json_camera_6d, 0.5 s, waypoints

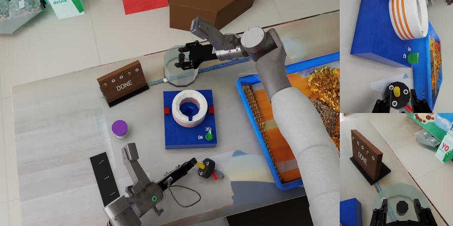R 36 -181 1018, -80 4 60, 22 -91 35, 50. L 56 151 925, 67 -39 63, 48 -41 -77, 35. Camera 985, 0 -36 -93
{"right": {"position": [0.036, -0.181, 1.018], "rotation": [-0.561, -0.414, -0.717, 0.221, -0.909, 0.353], "gripper": 0.050}, "left": {"position": [0.056, 0.151, 0.925], "rotation": [-0.563, -0.822, 0.085, 0.483, -0.411, -0.773], "gripper": 0.035}}

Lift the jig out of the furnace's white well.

{"right": {"position": [0.035, -0.181, 1.017], "rotation": [-0.560, -0.411, -0.719, 0.219, -0.911, 0.350], "gripper": 0.050}, "left": {"position": [0.066, 0.157, 0.940], "rotation": [-0.549, -0.826, 0.126, 0.448, -0.418, -0.790], "gripper": 0.034}}
